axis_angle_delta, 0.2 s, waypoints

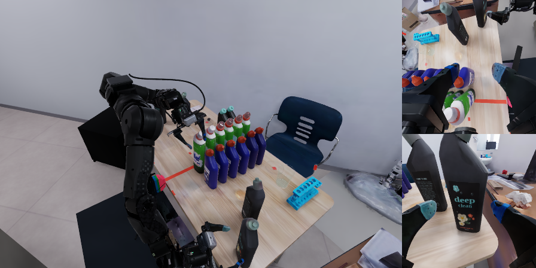R 130 -458 125, 95 -30 -1, -30 -95 -1, 93. L 188 -152 302, 13 -71 -70, -97 7 -25, 55. Camera -120 -639 784, 44 66 -60, 83 -55 0

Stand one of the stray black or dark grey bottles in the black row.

right position: 3.2 -1.2 0.2; rotation: -0.59 0.19 0.79 0.9; gripper: 9.4
left position: 0.0 0.0 0.0; rotation: 0.84 -0.34 -0.43 0.1; gripper: 5.6
